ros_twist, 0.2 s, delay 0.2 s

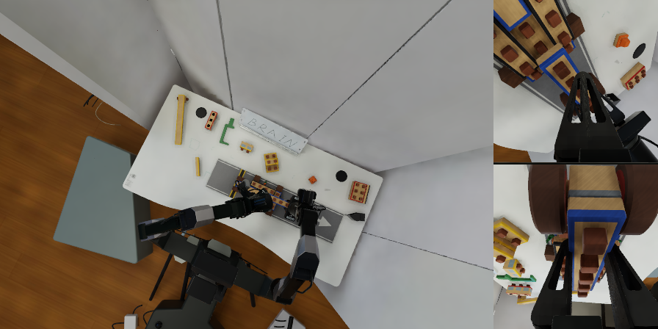R 363 -199 115, 5 30 -95, -100 -2 -6, 31. L 365 -86 163, 45 -32 -83, 77 -33 55, 0. Camera 330 -4 1430, 10 4 -99, 41 -91 0

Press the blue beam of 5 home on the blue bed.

right_twist: {linear: {x: 0.000, y: -0.009, z: -0.020}, angular: {x: 0.00, y: 0.00, z: 0.00}}
right_gripper: {position: 0.000}
left_twist: {linear: {x: -0.009, y: -0.017, z: -0.042}, angular: {x: 0.06, y: -0.06, z: -0.02}}
left_gripper: {position: 0.000}
